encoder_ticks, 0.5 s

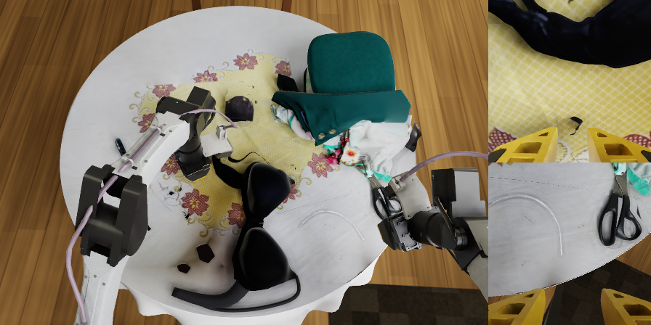R joints 4 74 59 -53 -8 -20, 286 -263 153, 36 18 -91, 43 -90 0, 38. L joints -18 139 117 -68 0 42, 446 169 23, 0 0 -100, -87 -50 0, 19. Camera 32 34 904, 45 1 -90, 5 -100 1
2098,2885,2718,1444,1955,1825,38,1848,3627,3375,1273,2052,2531,19

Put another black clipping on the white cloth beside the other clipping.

2098,2885,2718,1444,1955,1825,39,1847,3630,3356,1285,2052,2525,13
